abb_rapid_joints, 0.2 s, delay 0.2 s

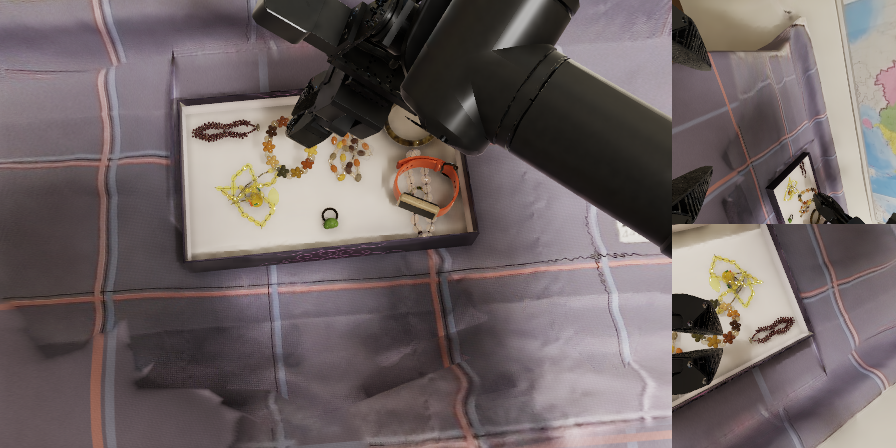R joints -63 -12 70 -65 -30 52 31, 567 35 57, 21 44 -87, 91 -41 2, 12. L joints 33 7 60 -140 0 45 -76, 266 445 207, 75 -29 -59, -36 -93 0, 92. Camera 167 26 859, 33 -3 -94, -8 -100 0
T_ROB_R: MoveAbsJ [-62.6,-12.3,70.2,-64.7,-30.0,51.5,31.1], vmax, fine, tool0;
T_ROB_R: g_MoveTo 12.2;
T_ROB_L: MoveAbsJ [32.9,6.8,59.9,-140.2,-0.1,44.8,-75.9], vmax, fine, tool0;
T_ROB_L: g_MoveTo 92.4;

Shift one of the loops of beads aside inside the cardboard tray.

T_ROB_R: MoveAbsJ [-59.8,-11.7,69.4,-60.9,-35.2,48.5,23.6], vmax, fine, tool0;
T_ROB_R: g_MoveTo 0.0;
